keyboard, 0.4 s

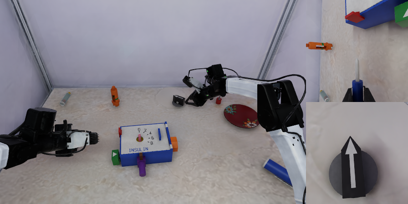R 174 617 752, -59 69 41, 58 1 81, 38. L -250 548 463, 41 63 67, 7 70 -71, 12. Camera 665, 0 64 77, 100 0 0

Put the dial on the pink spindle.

R> d1 f1 w1 L> x6
